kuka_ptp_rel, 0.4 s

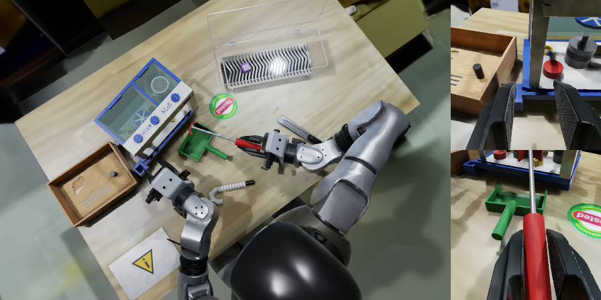R joints -15 -82 85 -23 38 -48 -38, 208 -148 55, 88 40 -26, 42 -91 0, 17. L joints -29 16 -38 -26 -46 37 67, 332 34 86, 94 1 -34, 1 -100 0, 30. Camera 149 -13 835, 10 -12 -99, -76 -65 0

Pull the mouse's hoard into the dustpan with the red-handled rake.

R: PTP_REL {A1 0.03, A2 0.05, A3 0.03, A4 -0.05, A5 0.01, A6 0.03, A7 -0.01}
R: GRIP(0.0)
L: PTP_REL {A1 -4.55, A2 -1.26, A3 1.30, A4 8.83, A5 0.62, A6 -2.23, A7 -4.39}
L: GRIP(31.9)
